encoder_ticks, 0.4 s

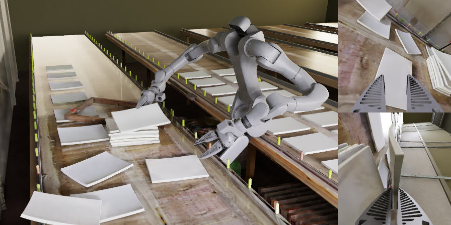R joints -76 -77 -26 -89 -43 38 -34, 504 -210 183, 61 78 -14, 9 11 99, 13. L joints 122 27 -47 -135 -85 57 -1, 356 315 135, 70 -38 -61, 4 -83 56, 61. Camera 998 1694 875, -32 -88 -34, -94 34 0
1179,1171,1751,1035,1559,2476,1665,13,3441,2352,1514,511,1082,2696,2042,61

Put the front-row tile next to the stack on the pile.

1304,1255,1761,1307,1415,2670,1571,0,3441,2352,1514,511,1082,2696,2042,60
